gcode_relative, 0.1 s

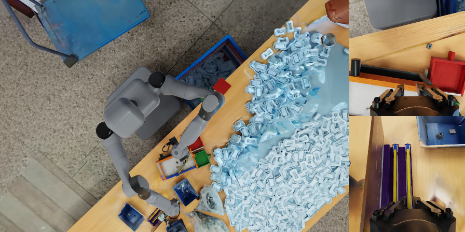R 618 -400 32, 4 -42 -91, -100 -10 0, 13. L 408 -3 126, 14 -7 -99, 19 98 -4, 23. Camera 153 167 2011, 3 -2 -100, 69 72 1

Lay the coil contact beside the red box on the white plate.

T1 G91 G1 X0.1 Y-0.3 Z0.4 A-0.2 B0.1 C0.2 S19.9
T2 G91 G1 X-13.2 Y17.1 Z-14.2 A0.2 B-1.7 C-4.0 S23.7
